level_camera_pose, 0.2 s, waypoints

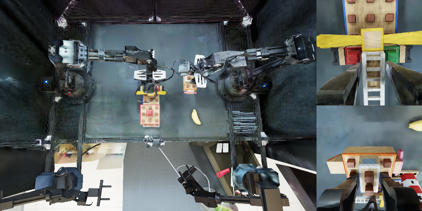R 169 845 296, -27 96 0, -1 0 -100, 31. L -33 911 281, 0 96 -28, -100 0 0, 31. Camera 1035, 1 98 19, 100 -1 0
R542711324473596500499500400031 L492728320500596472400500500031

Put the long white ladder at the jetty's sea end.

R541710324469595500499499400019 L491729321499596472400499500019
